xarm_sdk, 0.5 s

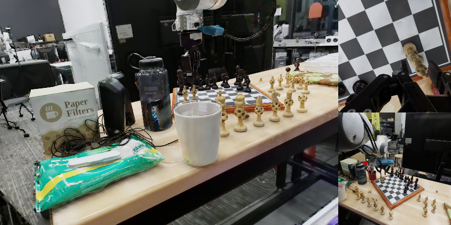R 580 109 114, 1 1 -100, -57 82 1, 36. Camera -72 584 266, 83 -46 -33, -51 -85 -9
arm.set_servo_cartesian([579.8, 108.6, 113.6, 179.7, 0.6, -144.9])
arm.set_gripper_position(344)

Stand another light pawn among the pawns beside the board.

arm.set_servo_cartesian([579.6, 106.2, 113.6, 179.7, 0.0, -145.1])
arm.set_gripper_position(338)
